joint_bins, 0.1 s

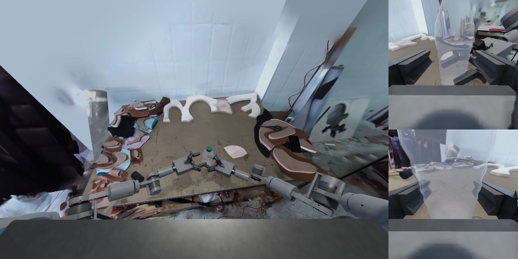R joints 117 -78 -129 -40 -15 -35 43, 586 -86 134, 53 82 -21, 84 -54 0, 69. L joints 68 96 -38 -48 -15 -19 -4, 559 -62 201, 45 -87 -20, -89 -46 0, 72. Torso joints 381. Base. Camera 106 2 969, 69 -1 -73, 0 -100 0

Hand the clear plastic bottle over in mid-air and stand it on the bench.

128 128 128 128 128 128 128 217 134 122 125 110 130 138 128 255 128 128 128 128
